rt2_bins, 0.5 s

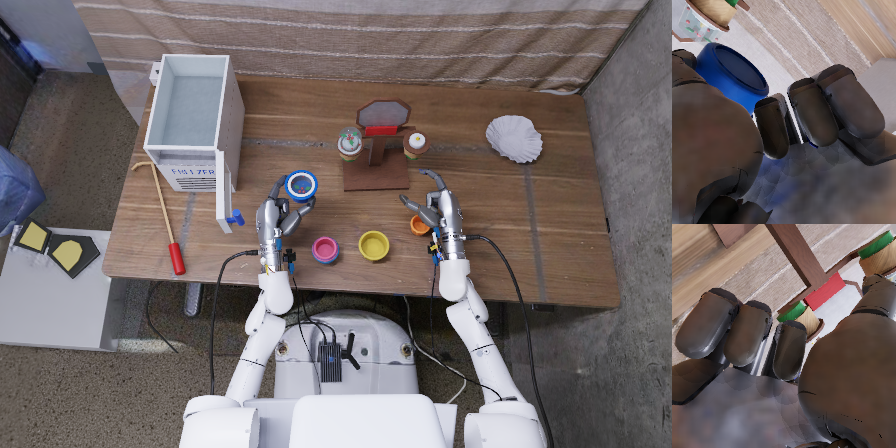R 584 -158 169, 60 76 -24, -80 60 -6, 77, tips -60 -121 234, -61 -210 235, -22 -142 136, 2 -144 130, 17 -149 127. L 547 131 212, 68 -72 -16, 73 69 0, 64, tips -79 133 216, -81 211 217, -40 149 120, -16 154 117, 1 158 112. Camera 50 49 1221, 38 0 -93, 2 -100 1

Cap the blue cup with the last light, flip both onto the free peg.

0 156 108 137 153 115 113 41 128 128 128 128 128 128 128 128 128 128 128 128 128 128 128 128 128 128 128 128 128 128 128 128 128 128 128 128 128 128 128 128 128 128 128 128 128
